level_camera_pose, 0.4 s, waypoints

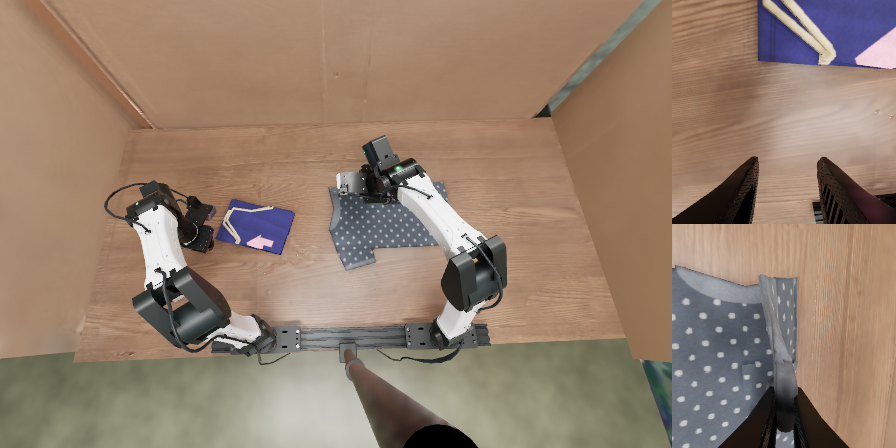R 71 770 387, -28 90 35, -5 -37 93, 12. L -383 795 220, 0 100 -1, 98 -1 -19, 39. Camera 930, -1 94 33, 100 1 0
R518692347472590535495463593012 L404699305500600499598499481039

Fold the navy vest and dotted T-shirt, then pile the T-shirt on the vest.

R518693347472590534495463593000 L404699305500600499598500481040
